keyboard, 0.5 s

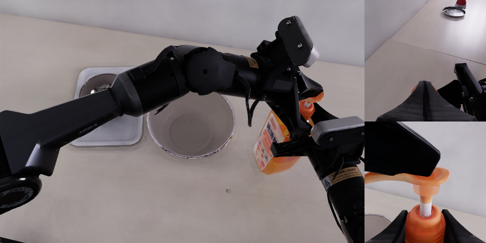R 217 466 296, -19 11 97, 98 1 19, 34. L 209 401 290, 90 42 14, 16 -1 -99, 0. Camera 730, 0 87 50, 100 0 0

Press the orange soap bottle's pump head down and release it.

R> w1 x34 L> d1 r6
